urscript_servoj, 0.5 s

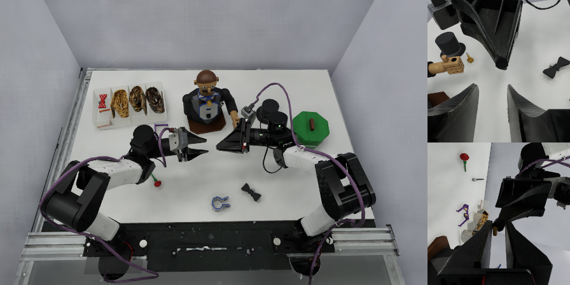R joints 19 90 41 34 -60 64, 274 -37 176, 16 98 -14, -19 17 97, 18. L joints -27 87 32 58 55 9, 272 18 177, 14 -99 2, -97 -14 -18, 33. Camera -170 17 962, 50 -3 -87, -2 -100 3
servoj([0.3359, 1.5751, 0.7083, 0.5953, -1.0528, 1.1084]) # right
rq_move(205) # right
servoj([-0.4658, 1.5187, 0.5537, 1.0043, 0.9656, 0.1559]) # left
rq_move(164) # left

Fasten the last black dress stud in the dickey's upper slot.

servoj([0.3359, 1.5751, 0.7096, 0.5931, -1.0528, 1.1063]) # right
rq_move(220) # right
servoj([-0.5212, 1.4178, 0.6145, 0.6654, 0.8730, 0.2764]) # left
rq_move(161) # left
